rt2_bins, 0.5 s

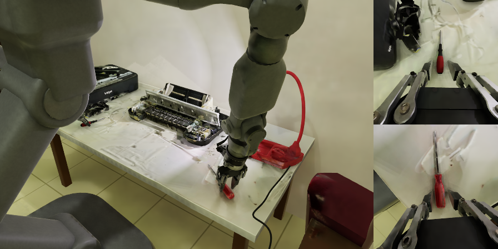R 317 -360 16, 9 19 -98, 89 -45 -1, 41. L 236 360 14, 50 -3 -87, -8 -100 -1, 40. Camera -323 -752 716, 64 57 -52, 67 -74 0

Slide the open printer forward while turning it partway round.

0 128 128 148 128 128 128 133 128 128 148 129 128 128 135
